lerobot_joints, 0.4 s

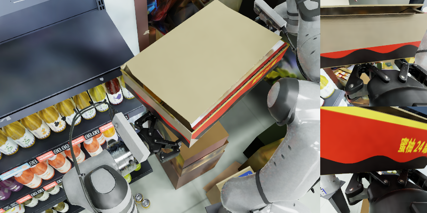R joints -40 26 7 -84 59 50 53, 503 -345 -17, -25 96 -10, 97 25 5, 89. L joints -25 -55 -19 -166 -119 139 -67, 279 -92 -23, 32 -93 -14, -95 -32 -3, 89. Camera -12 47 660, 47 -14 -87, -29 -96 0
{"right_j1.pos": -39.8, "right_j2.pos": 26.4, "right_j3.pos": 7.3, "right_j4.pos": -84.3, "right_j5.pos": 59.3, "right_j6.pos": 50.2, "right_j7.pos": 52.9, "right_grip.pos": 100, "left_j1.pos": -25.0, "left_j2.pos": -55.2, "left_j3.pos": -19.1, "left_j4.pos": -165.7, "left_j5.pos": -118.9, "left_j6.pos": 138.8, "left_j7.pos": -66.6, "left_grip.pos": 100}

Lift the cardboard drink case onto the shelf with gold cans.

{"right_j1.pos": -36.0, "right_j2.pos": 26.7, "right_j3.pos": 9.9, "right_j4.pos": -79.1, "right_j5.pos": 63.9, "right_j6.pos": 51.8, "right_j7.pos": 60.4, "right_grip.pos": 100, "left_j1.pos": -23.6, "left_j2.pos": -61.8, "left_j3.pos": -12.4, "left_j4.pos": -165.2, "left_j5.pos": -106.3, "left_j6.pos": 142.9, "left_j7.pos": -78.3, "left_grip.pos": 100}
